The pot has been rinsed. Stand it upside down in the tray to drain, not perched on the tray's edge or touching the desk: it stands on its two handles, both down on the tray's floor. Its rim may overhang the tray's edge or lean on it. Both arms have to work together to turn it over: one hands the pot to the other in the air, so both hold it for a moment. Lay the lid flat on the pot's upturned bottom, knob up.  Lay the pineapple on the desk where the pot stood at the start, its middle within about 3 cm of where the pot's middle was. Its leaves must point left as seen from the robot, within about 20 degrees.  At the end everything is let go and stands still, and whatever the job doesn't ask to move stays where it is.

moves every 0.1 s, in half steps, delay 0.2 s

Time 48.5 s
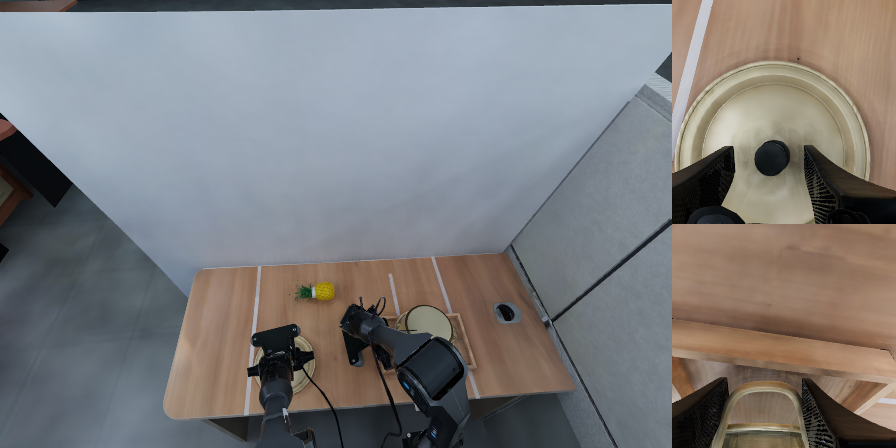C549 R539730333547588506481503598055 L463730322490592538596499527052

R504510500502500500511 L502506502498500500473
R504508502 L502504498498502500487
R504508502 L502504498498502500487
R504508500 L502504498498502500487
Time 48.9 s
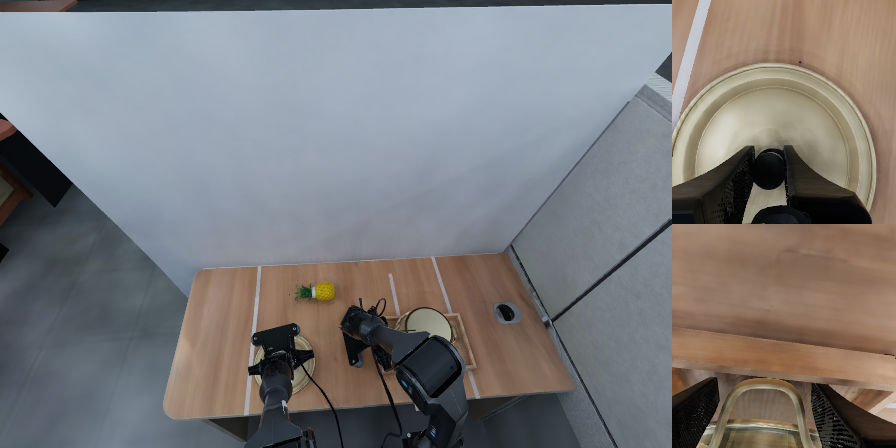C549 R539731333547588506482502598069 L463731323489592539596499528023

R502508500 L502504498
R502506498 L502504498
R502506498 L502504498
R502506496
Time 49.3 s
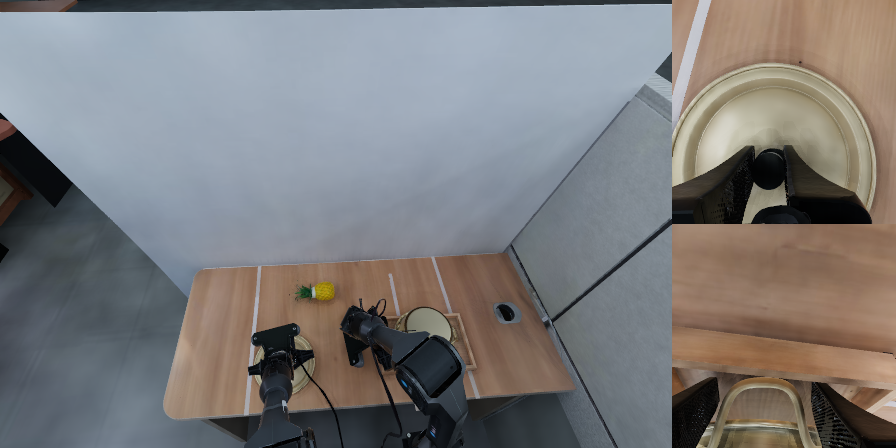C549 R539731333548588507482502598069 L463731323489592539596499528023

R502506496
R502504496
R502504496
R502504496
R502504496
R502504496
R502504496
R502504496
R502504496
R496494496
R490482494
R484446495504500506500 L500488498
R478410495512502509500 L500474498
R496374498529506519500 L514442501498508500490
R520358499545508526500 L526408505500512500490
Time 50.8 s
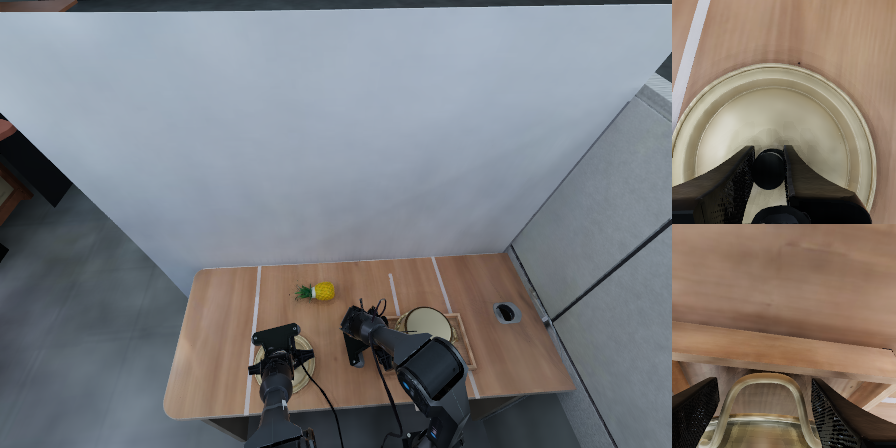C549 R539728333547588508482501598069 L463731323490592538596500527023

R548362490555512530500 L561390519504528500490
R573374481557516529500 L593388528508540498490
R601398475553528520500 L619404527508550498490
R619418473551536514500 L631418524508554496490
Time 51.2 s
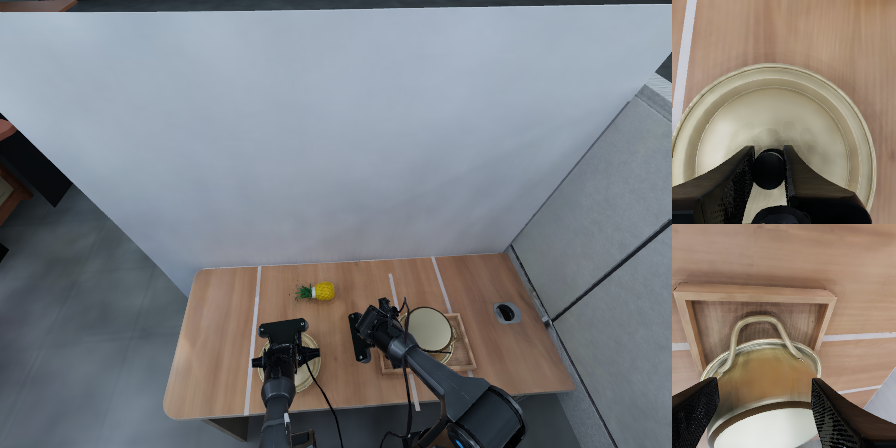C549 R542708332534590529487474596069 L470721323494593535599501513023

R632442466546546506500 L635426524508556496490
R636458458540552502500 L637428526508558496490
R634472448534556498500 L639432526506558496490
R633480438530558493500 L641434526504560496490
